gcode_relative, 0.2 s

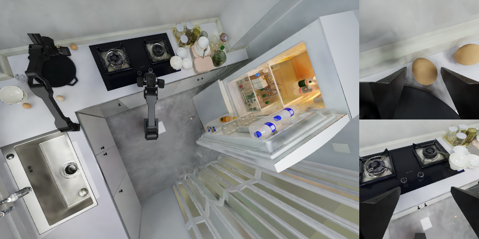R 350 -306 280, 75 -1 -66, 0 -100 1, 86. L 645 408 30, 65 1 -76, 2 -100 1, 59. Camera -12 -295 1115, 6 -26 -96, -3 -97 26

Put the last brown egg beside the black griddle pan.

T2 G91 G1 X-30.0 Y7.4 Z23.9 A-0.1 B0.1 C1.1 S59.1
